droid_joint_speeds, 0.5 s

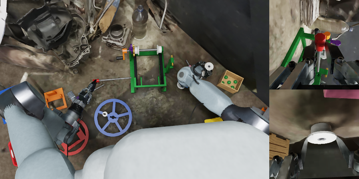R joints -46 65 -18 60 -97 -21 -64, 455 -402 29, 35 -62 -70, 87 50 0, 49. L joints 10 -58 135 -70 157 -1 87, 392 222 138, 81 -53 -23, 26 -1 96, 16. Camera 104 48 1194, 22 -2 -98, -9 -100 0

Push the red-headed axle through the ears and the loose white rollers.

[-0.07, -0.22, 0.11, 0.58, 0.16, 0.13, -0.37, 0.93, 0.00, 0.00, 0.00, 0.00, 0.00, 0.00, 0.00, 1.00]
